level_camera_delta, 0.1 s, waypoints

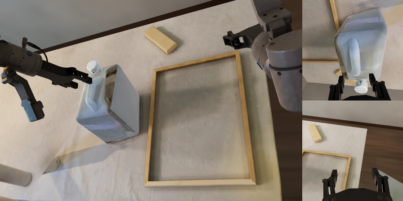R 27 413 388, -11 53 84, 99 0 13, 72. L -435 451 413, 18 96 20, -98 16 11, 54. Camera 717, -37 78 51, 90 43 0

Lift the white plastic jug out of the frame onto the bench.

R500500500500500500501 L497472500502499500501
